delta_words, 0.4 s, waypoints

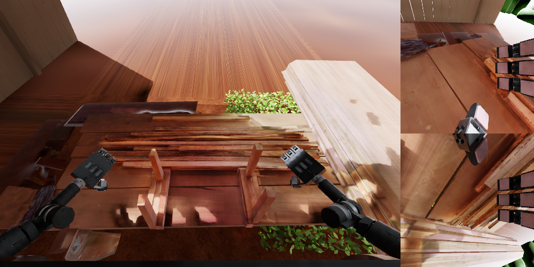R 495 859 541, -51 81 29, 39 -8 92, 70, tips -29 90 162, -16 162 187, -20 187 165, -19 205 135. L -504 863 521, 48 84 25, 39 5 -92, 69, tips -27 -96 159, -15 -169 179, -23 -191 154, -22 -209 125. Base. Camera 989, 0 73 69, 100 0 0

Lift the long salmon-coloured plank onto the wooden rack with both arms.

R right 0 close 1i499499500m499499500r500500500 L right 0 tipaway 0 close 1t499501501i500501500m501499500r500500500 B518510498
